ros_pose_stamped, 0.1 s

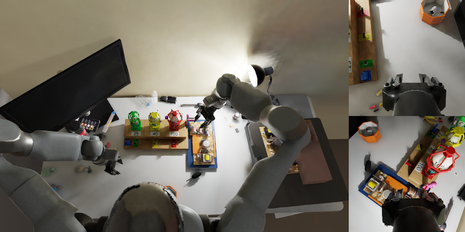R 508 -194 141, -17 35 -92, 85 52 5, 41. L 311 189 70, -2 -26 -97, -98 18 -3, 47. Camera -20 -39 1305, 44 -3 -90, -2 -100 2
right_pose: {position: {x: 0.5082, y: -0.1936, z: 0.1409}, orientation: {x: -0.474, y: -0.857, z: -0.117, w: 0.163}}
right_gripper: {position: 0.0405}
left_pose: {position: {x: 0.3111, y: 0.1889, z: 0.0704}, orientation: {x: 0.633, y: -0.763, z: 0.094, w: 0.090}}
left_gripper: {position: 0.0475}

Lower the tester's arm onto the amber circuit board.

right_pose: {position: {x: 0.5228, y: -0.1835, z: 0.1563}, orientation: {x: -0.542, y: -0.812, z: -0.137, w: 0.167}}
right_gripper: {position: 0.0400}
left_pose: {position: {x: 0.3108, y: 0.1888, z: 0.0703}, orientation: {x: 0.634, y: -0.763, z: 0.093, w: 0.090}}
left_gripper: {position: 0.0474}
